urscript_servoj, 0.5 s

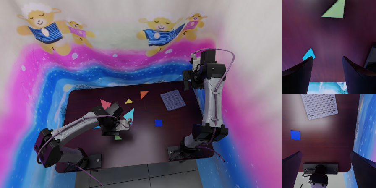R joints -12 86 111 -88 -5 -10, 274 -356 316, 46 0 -89, 0 -100 0, 87. L joints -51 82 60 -64 2 42, 155 149 109, 2 -7 -100, -100 6 -3, 53. Camera -162 -41 1000, 53 -3 -85, -10 -100 -2
servoj([-0.2060, 1.4979, 1.9342, -1.5398, -0.0954, -0.1795]) # right
rq_move(0) # right
servoj([-0.8942, 1.4237, 1.0469, -1.1190, 0.0267, 0.7360]) # left
rq_move(101) # left

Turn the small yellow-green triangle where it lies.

servoj([-1.1185, 1.5010, 0.9262, -0.9990, 0.0016, 0.9547]) # left
rq_move(102) # left
